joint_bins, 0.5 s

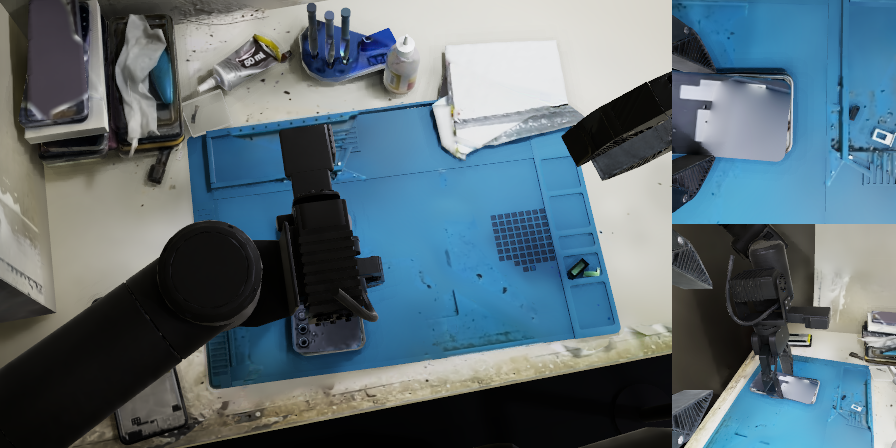R joints -66 -71 66 -86 -124 84 16, 341 -203 259, -16 84 -52, 10 -51 -85, 89. L joints -37 23 -69 -97 119 29 85, 339 8 6, 14 -1 -99, -3 -100 0, 75. Camera 151 29 852, 28 -5 -96, -19 -98 0

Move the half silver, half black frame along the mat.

114 109 148 114 87 115 46 210 116 136 113 112 134 112 129 187
